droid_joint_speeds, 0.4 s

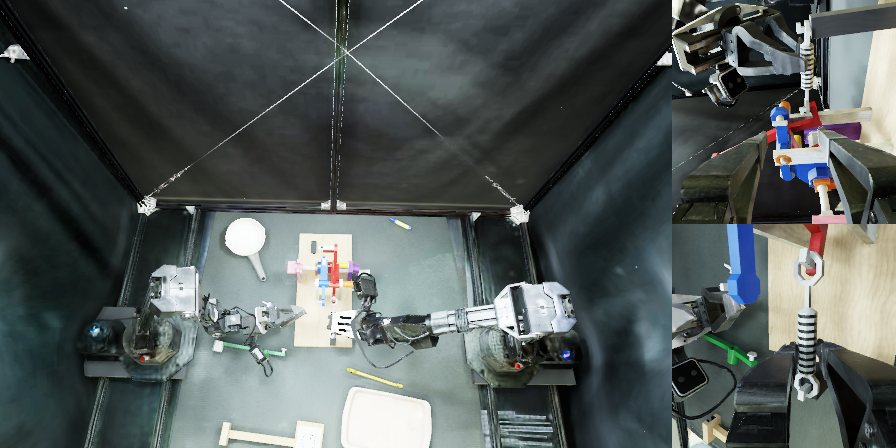R joints 1 6 28 -40 27 126, 44 -9 99, 28 54 -80, 4 -84 -55, 13. L joints 9 26 66 0 -94 96, 71 78 114, 15 -99 4, 9 -2 -100, 39. Camera -218 11 1249, 43 -1 -90, 2 -100 2

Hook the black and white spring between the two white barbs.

[0.01, 0.00, 0.01, 0.01, 0.01, 0.00, 0.54, -0.09, -0.54, 0.02, -0.02, 0.95, -0.60, 0.51]
